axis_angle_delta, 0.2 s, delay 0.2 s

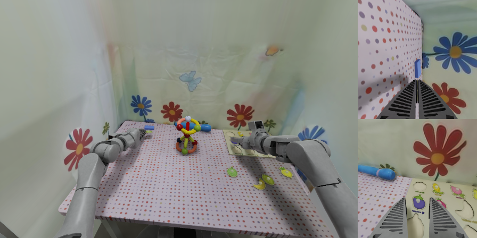R 507 -306 59, 82 8 -57, 10 -100 1, 59. L 575 236 51, 89 -21 -41, 40 -9 91, 3. Base. Camera -116 25 587, 84 0 -54, 0 -100 0

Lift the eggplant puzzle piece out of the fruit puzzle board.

right position: 0.7 0.0 -0.5; gripper: 6.0
left position: 0.2 0.2 -0.9; gripper: 0.0
base: 0.0 0.0 0.0
